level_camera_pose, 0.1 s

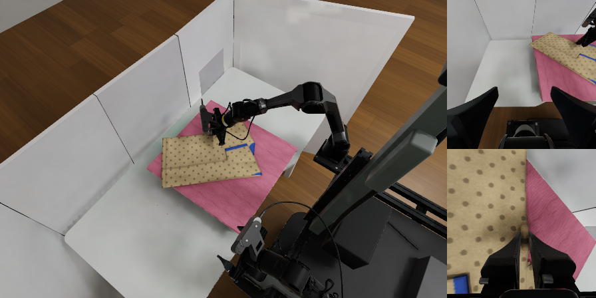R -57 999 680, -47 87 15, -15 -24 96, 12. L 22 855 179, -64 63 45, 59 2 81, 100. Camera 1116, 0 86 51, 100 0 0
R486750420453587515485476596012 L505714295436563545559502581100

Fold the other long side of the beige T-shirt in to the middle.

R486739416450579536488452587000
